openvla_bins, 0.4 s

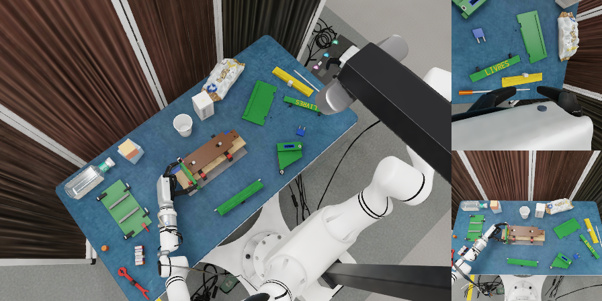R 365 -271 1074, -49 14 86, -67 -69 -27, 29, tips -10 74 129, -9 126 135, -15 88 81, -33 87 76, -52 92 73. L -141 86 1111, 78 -51 37, -61 -75 25, 94, tips -8 45 138, -9 154 146, 6 89 89, 23 90 84, 42 97 82. Camera 1201, 0 -33 -94

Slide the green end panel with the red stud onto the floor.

128 128 128 128 128 128 80 128 128 128 128 128 128 128 128 128 128 128 128 128 128 128 123 123 130 128 128 128 120 128 128 128 128 128 128 128 128 128 128 128 128 128 128 128
